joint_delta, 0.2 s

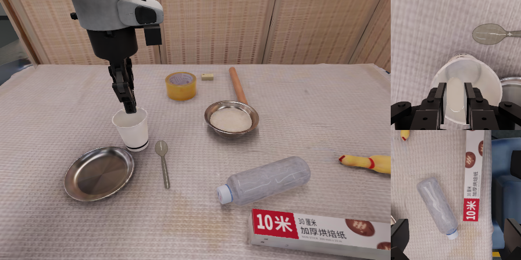R joints 0 -41 0 -153 1 113 44, 334 -248 316, 2 2 -100, -100 0 -2, 85. L joints -3 11 -11 -134 5 145 7, 499 117 115, 0 2 -100, -95 -32 -1, 17. Camera 147 -62 366, 74 8 -67, 10 -99 -1

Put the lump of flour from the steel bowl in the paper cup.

L508472491481475493530484
